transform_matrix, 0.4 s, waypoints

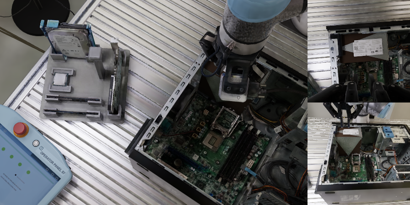R 387 -130 240, -5 3 -100, 13 99 2, 23. Camera 710 -107 951, -26 -16 -95, -51 86 0
matrix: -0.990 0.132 -0.047 0.387 0.131 0.991 0.028 -0.130 0.050 0.021 -0.999 0.240; gripper: 0.023

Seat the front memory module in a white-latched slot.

matrix: -0.938 -0.344 -0.039 0.440 -0.345 0.938 0.026 -0.191 0.028 0.038 -0.999 0.258
